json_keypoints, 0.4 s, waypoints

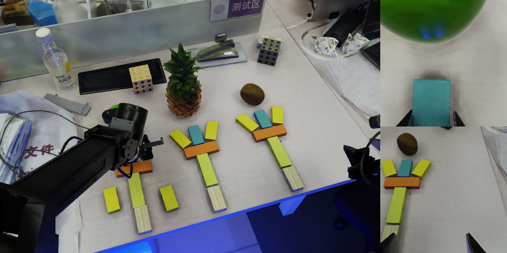R 241 -379 161, 82 1 -57, 0 -100 -1, 59. L 443 91 20, 49 1 -87, 0 -100 -1, 29. Camera 3 52 720, 56 -15 -82, -27 -96 0
{"right": {"points": [142.7, -379.9, 229.8, 241.1, -338.9, 161.8, 241.4, -418.3, 160.8]}, "left": {"points": [384.5, 90.3, 124.4, 442.8, 66.9, 19.3, 443.0, 115.6, 19.8]}}

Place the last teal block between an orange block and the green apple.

{"right": {"points": [142.8, -379.7, 229.7, 241.1, -338.7, 161.7, 241.4, -418.3, 160.7]}, "left": {"points": [383.4, 89.3, 122.3, 442.2, 72.0, 17.6, 442.4, 107.4, 17.9]}}
